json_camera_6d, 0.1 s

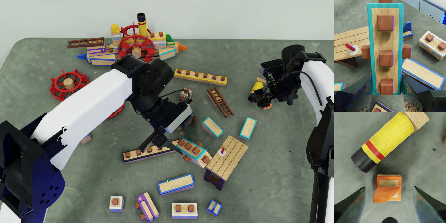R 335 -30 868, -8 36 93, 95 -25 18, 56. L 41 85 640, 56 71 43, -70 68 -22, 31. Camera 708, 0 -58 -81
{"right": {"position": [0.335, -0.030, 0.868], "rotation": [-0.300, -0.897, 0.324, 0.950, -0.252, 0.184], "gripper": 0.056}, "left": {"position": [0.041, 0.085, 0.640], "rotation": [0.454, 0.178, -0.873, -0.695, 0.684, -0.222], "gripper": 0.031}}

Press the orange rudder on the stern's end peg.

{"right": {"position": [0.335, -0.027, 0.875], "rotation": [-0.294, -0.898, 0.327, 0.952, -0.246, 0.181], "gripper": 0.057}, "left": {"position": [0.041, 0.084, 0.640], "rotation": [0.455, 0.179, -0.872, -0.696, 0.683, -0.223], "gripper": 0.000}}
